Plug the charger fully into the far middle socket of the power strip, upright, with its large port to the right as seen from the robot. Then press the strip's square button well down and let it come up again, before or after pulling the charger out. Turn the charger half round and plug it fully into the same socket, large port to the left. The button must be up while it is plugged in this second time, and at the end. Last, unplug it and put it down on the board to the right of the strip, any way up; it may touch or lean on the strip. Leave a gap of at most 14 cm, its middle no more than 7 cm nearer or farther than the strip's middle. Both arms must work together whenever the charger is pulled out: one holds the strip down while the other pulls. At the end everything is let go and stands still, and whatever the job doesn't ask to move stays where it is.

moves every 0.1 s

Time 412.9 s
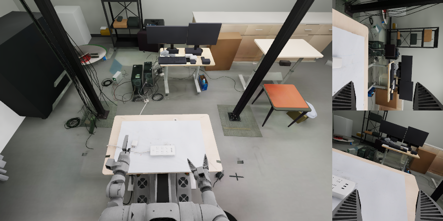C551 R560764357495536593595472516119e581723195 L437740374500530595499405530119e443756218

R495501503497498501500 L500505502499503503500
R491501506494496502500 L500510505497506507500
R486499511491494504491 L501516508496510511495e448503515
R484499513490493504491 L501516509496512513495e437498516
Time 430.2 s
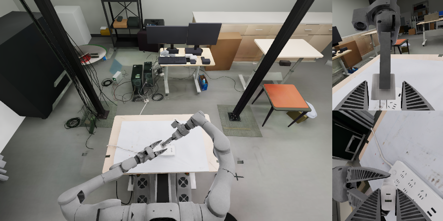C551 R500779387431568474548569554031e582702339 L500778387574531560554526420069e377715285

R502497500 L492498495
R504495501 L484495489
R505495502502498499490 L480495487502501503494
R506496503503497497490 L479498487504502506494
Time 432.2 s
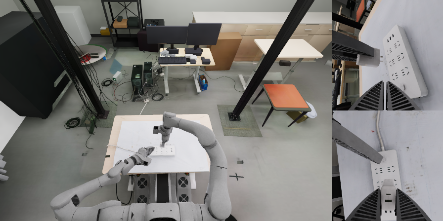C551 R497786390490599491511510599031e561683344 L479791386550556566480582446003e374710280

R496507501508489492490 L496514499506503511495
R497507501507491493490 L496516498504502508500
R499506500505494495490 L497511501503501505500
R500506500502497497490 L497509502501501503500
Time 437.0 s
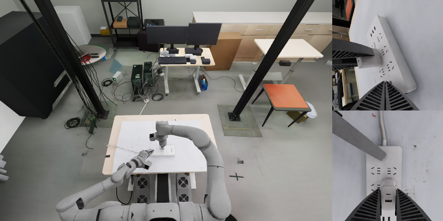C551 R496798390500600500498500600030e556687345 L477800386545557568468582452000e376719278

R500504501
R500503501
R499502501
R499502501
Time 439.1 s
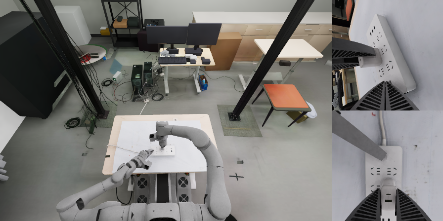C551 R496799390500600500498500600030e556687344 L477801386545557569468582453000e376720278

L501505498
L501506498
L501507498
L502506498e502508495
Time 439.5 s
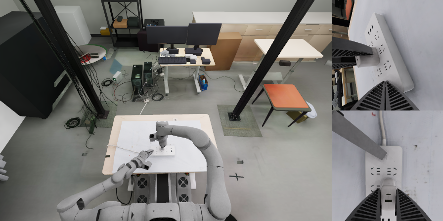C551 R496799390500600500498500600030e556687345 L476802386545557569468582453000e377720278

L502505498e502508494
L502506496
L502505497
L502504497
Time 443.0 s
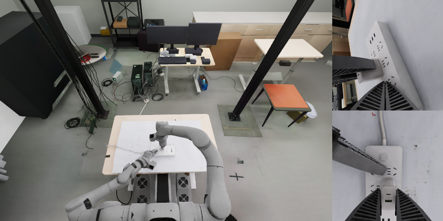C551 R496799390500600500498500600030e556687345 L485803387545557569468582453000e381730279

R500494500 L501502499
R500491500 L501502499
R500489500 L501502499
R500488500 L500502498
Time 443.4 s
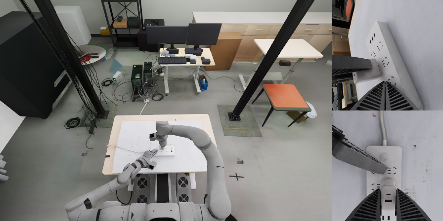C551 R497796390500600500498500600030e556685344 L485803387545557569468582453000e382730279

R499487500 L500502498
R499486500 L500502499
R499480500500492500490 L500502499
R498476500499485500490 L500502499
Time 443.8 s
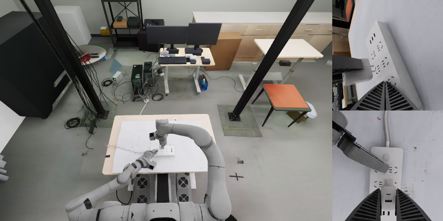C551 R496791389501600499491501600030e557682344 L485803387545557569468582453000e382730279

R499483502500488500490 L500502499
R499488503501487501490 L500502499
R501490501501483500490 L500502499
R500491501500466500490 L500501499
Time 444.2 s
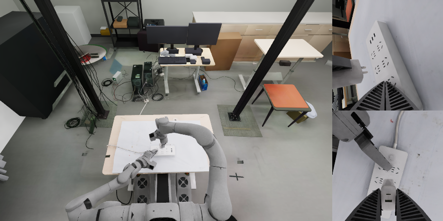C551 R496787389500600500467500594030e560677344 L485803387545557569468582453000e382730279

R499494501500452500490
R499496499499446500490
R499497498499446500490
R501498500500445500490
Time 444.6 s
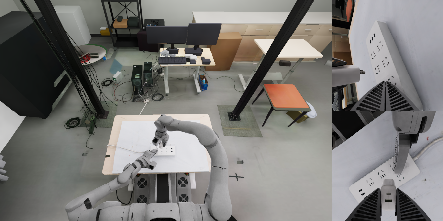C551 R496786390500600501412500548030e563676343 L485803387545557569468582453000e382730279

R502500498499445500490
R502501497499444499490
R499500497499442500490
R499500496498448499490
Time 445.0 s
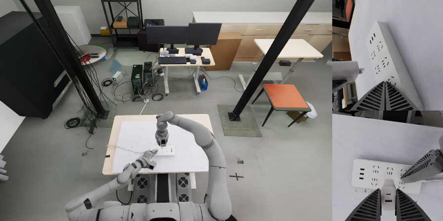C551 R496785391500600502402501478030e559681344 L485803387545557569468582453000e382730279

R501501495498454499490e471524502
R500502493498459499490
R501503492498462499490
R501503493498462499490
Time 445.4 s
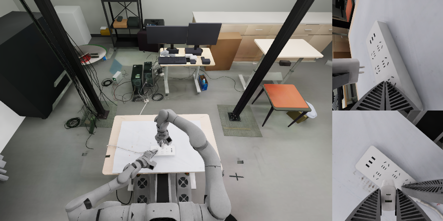C551 R497787390500600501426501433030e550687344 L485803387545557569468582453000e382730279

R499498496499458499490e495476499
R499494497499452499490e503467499
R501493498499447498490e509461498
R501497496499451498490e509466498
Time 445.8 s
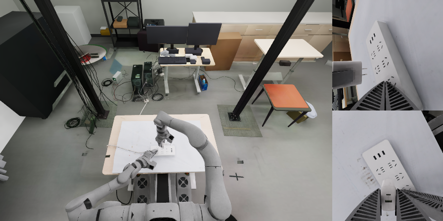C551 R496788391499600503456502410030e550681344 L485803387545557569468582453000e382730279

R502500493498458498490e507474498
R501503491497470498490e505484498
R497500497499487500490
R497501502501494500490
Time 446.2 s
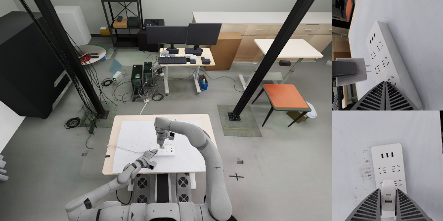C551 R496789389500600500488500401030e552675344 L485803387545557569468582453000e382730279

R499503503501494500490
R499503502501493500490
R499503501500493500490
R500503502500494500490
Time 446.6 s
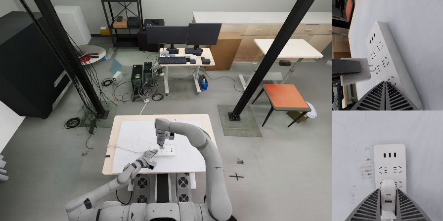C551 R496791389500600499497499400030e552675344 L485803387545557569468582453000e382730279

R499503503501494500490
R499502503501497500490
hold
hold
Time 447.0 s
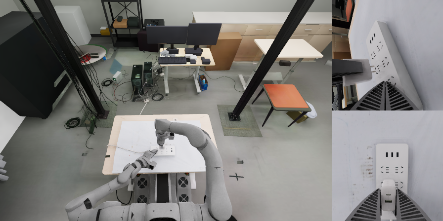C551 R496792389500600500501500400030e552676344 L485803387545557569468582453000e382730279

hold
R501501502
R501503503
R501505503
R501504502
R500503501
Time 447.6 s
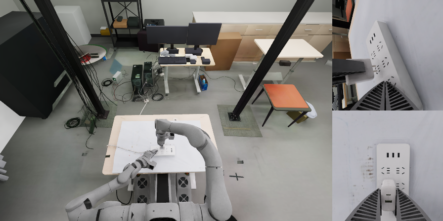C551 R496793390500600500500500400030e552677344 L485803387545557569468582453000e382730279

R500503502
R500503502
hold
hold
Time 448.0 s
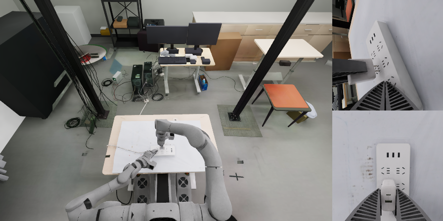C551 R496794390500600500501500400030e552677344 L485803387545557569468582453000e382730279

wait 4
R500500500
hold
R500501499
R500502499
R500503499
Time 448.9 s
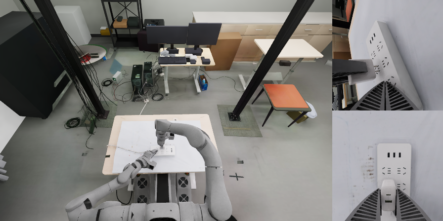C551 R496795390500600500501500400030e552677344 L485803387545557569468582453000e382730279

R500504499
R500503499
hold
hold
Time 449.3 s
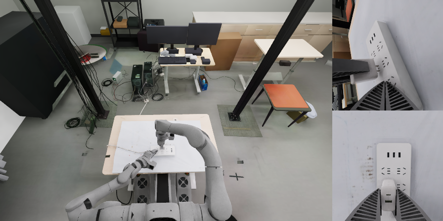C551 R496795390500600500501500400030e552678344 L485803387545557569468582453000e382730279

hold
R500503500
R500505500
R500504500
R500504500
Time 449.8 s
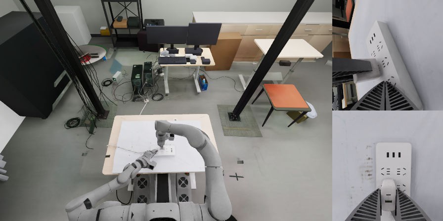C551 R496797390500600500501500400030e552679344 L485803387545557569468582453000e382730279

R500505501
R500504500
R500503501
R500503501
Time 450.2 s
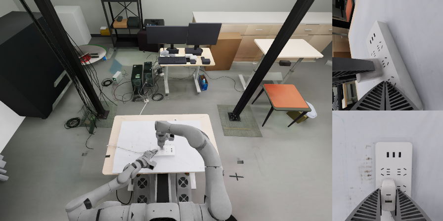C551 R496798390500600500501500400030e552680344 L485803387545557569468582453000e382730279

R500502501
R500502501
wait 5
L500502499
R500499500 L500502499
R500497500 L500502499
R500494500 L500502499
R500492500 L500502499
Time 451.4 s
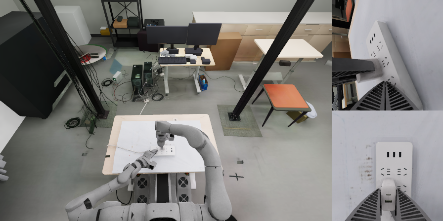C551 R496798390500600500501500400030e552679344 L485803387545557569468582453000e382730279

R500490500 L500502499
R500488500 L500502499
R500486500 L500502499
R499485500 L500502499
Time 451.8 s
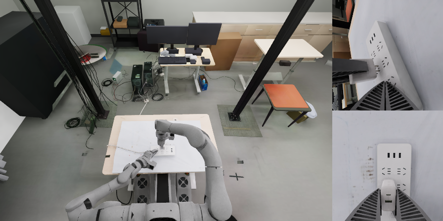C551 R496794390500600501501501400030e553677344 L486803387545557569468582453000e382730279

R499482500 L500502499
R498479499 L500502499
R506486498500501505490 L500502499
R514494497501503510490 L500502499
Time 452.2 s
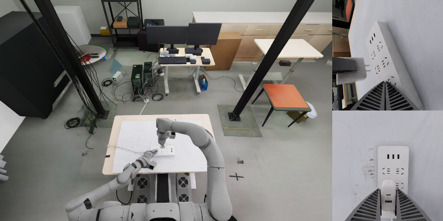C551 R498790390497600501500501400030e559673343 L486803387545557569468582453000e381730279

R524499498502505515490 L499496499
R527499498503506517490 L498490499
R531499498503507518490 L493483499
R532499497502507519490 L489477501
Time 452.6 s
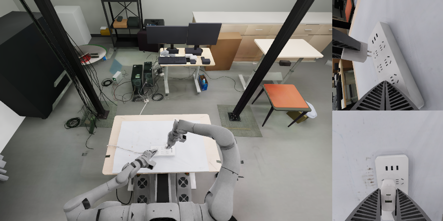C551 R509791389475597505493503400030e586674336 L484800386545558568468582452000e379726278

R533498499503506519490 L480479498
R532498500504506519490 L474480497
R531497500504507519490 L470483494
R531497500503507520490 L470484492
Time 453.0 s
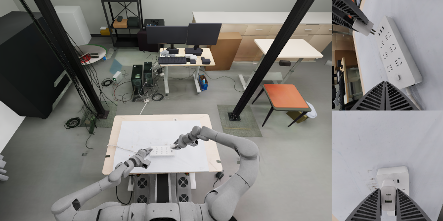C551 R522791389452587512484505401030e610682319 L473792385545557569469582452000e374713276

R531498498503507520490 L482492494e493475488
R533501498503507519490 L495499495e499501488
R533502498503507518490 L501506494
R533504498503506518490 L501501498
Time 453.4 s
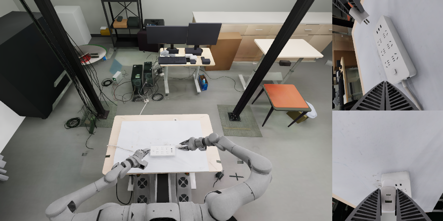C551 R534791389432571520475503403030e621693302 L470792383545558568468581452000e373708272

R529510497502505516490 L500497502e501512490
R524515497501505513490 L501495503e501516488
R515512497501503508490 L502502497
R508512498501502505490
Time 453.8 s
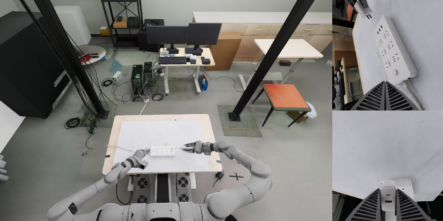C551 R542796388424559525469501405030e623700296 L471791383546557568468582452000e373712270

R504511500501501504490 L499498502e502515489
R503511500500501504490 L499499501e503518486
R502508500500500503490 L500502498
R501506499
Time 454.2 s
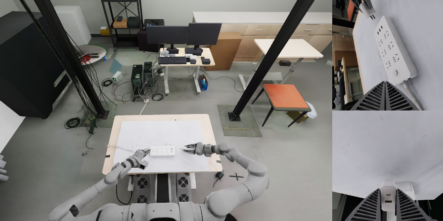C551 R544800388422556526468500405030e622703297 L471791383546557568468582452000e374715268

R500504500 L498499502
R499502501500500501490 L498500501e503514490
R499502502 Le503515489
R499503502e498498507 L501502499
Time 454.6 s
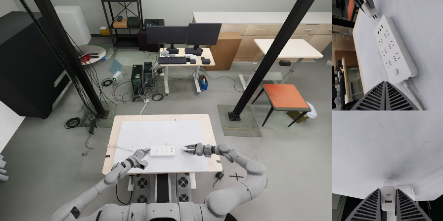C551 R544803387421556526468499405030e621704298 L471791383546557568468582452000e375718266

R499503501501500501490e498498507
R499499504 L499499501
R500499504
R501499503
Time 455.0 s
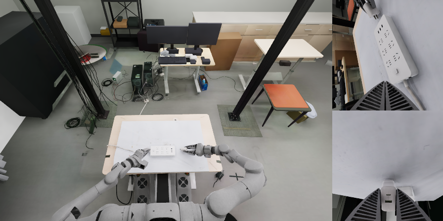C551 R544803388421555527468500405030e621704300 L471791383545557568468582452000e375719265

hold
hold
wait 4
R499499500500500501536
R499499500500500501536
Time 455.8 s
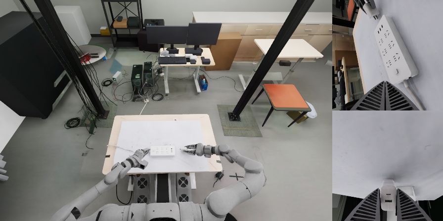C551 R544803388421554527468500405045e621704300 L471791383545557568468582452000e375719265

R499500500500500500532
R500500500500500500508
hold
hold
